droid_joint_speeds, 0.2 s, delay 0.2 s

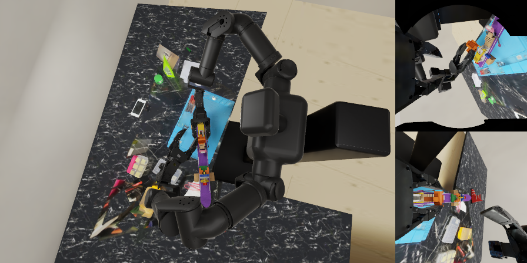R joints 77 -136 -42 -120 -59 -7 21, 263 43 184, -25 78 -57, 96 28 -4, 52. L joints 45 152 -1 -106 -120 71 22, 313 59 337, -26 -89 -38, 87 -39 32, 64. Camera 245 211 1259, 4 -19 -98, -98 -21 0

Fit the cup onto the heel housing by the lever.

[0.25, 0.01, -0.05, 0.20, 0.18, -0.07, 0.03, 0.59, 0.07, -0.10, -0.20, -0.26, 0.42, 0.00, -0.01, 0.40]
